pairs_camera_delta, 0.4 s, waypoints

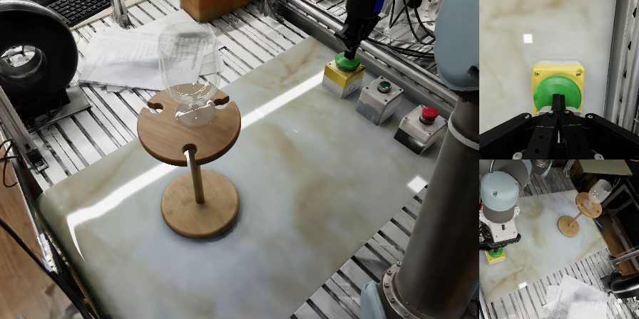R 258 -248 951, -1 60 80, 77 -50 39, 1. Camera 709, 1 -60 -80

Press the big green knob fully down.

position x=+0 y=+2 z=+3 grip=-1
